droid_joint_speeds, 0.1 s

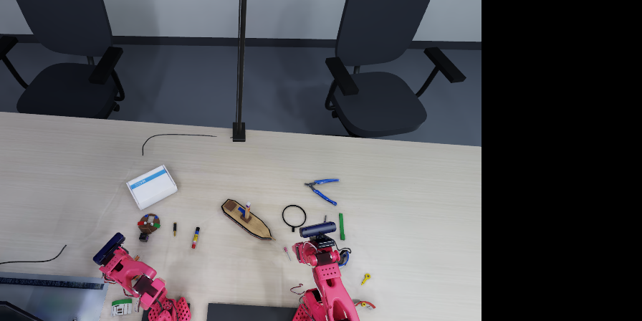R joints -15 -54 49 67 91, 158 -146 95, 46 11 -88, 23 -97 0, 18. L joints -61 -16 48 56 100, 66 322 21, 0 3 -100, 93 -37 -1, 16. Camera -105 24 878, 57 0 -82, 4 -100 3

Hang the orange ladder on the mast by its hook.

[0.00, 0.00, 0.00, 0.00, 0.00, 0.84, 0.00, 0.00, 0.02, -0.04, 0.02, 0.87]
